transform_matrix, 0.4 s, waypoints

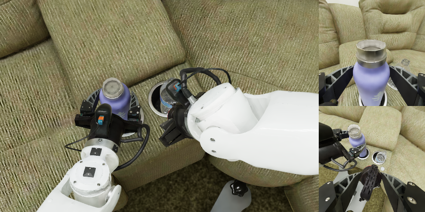R 440 -127 238, 38 16 -91, 46 -89 4, 49. L 555 -3 146, 86 -33 -40, -35 -94 2, 73. Camera 203 -24 1039, 32 -8 -94, -23 -97 0
right matrix: 0.803 0.455 0.384 0.440 0.429 -0.890 0.158 -0.127 0.414 0.038 -0.910 0.238; gripper: 0.049
left matrix: 0.379 -0.349 0.857 0.555 -0.122 -0.937 -0.328 -0.003 0.917 0.020 -0.398 0.146; gripper: 0.073

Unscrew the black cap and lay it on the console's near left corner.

right matrix: 0.821 0.403 0.405 0.436 0.360 -0.915 0.181 -0.143 0.443 -0.003 -0.896 0.220; gripper: 0.005
left matrix: 0.436 -0.349 0.830 0.555 -0.139 -0.937 -0.321 -0.005 0.889 0.025 -0.457 0.098; gripper: 0.031
